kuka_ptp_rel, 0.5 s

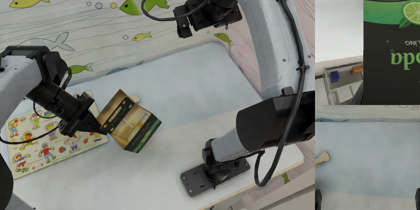R joints -13 77 98 -84 -6 -11, 273 -278 312, 47 -1 -88, -1 -100 1, 98. L joints -24 97 77 -86 42 -35, 179 25 166, -46 -52 -72, 39 -85 36, 2. Camera -120 11 709, 48 -22 -85, -41 -91 0

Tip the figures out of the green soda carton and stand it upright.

L: PTP_REL {A1 -14.12, A2 3.47, A3 15.08, A4 -1.91, A5 -25.83, A6 -17.97}
L: GRIP(0.0)
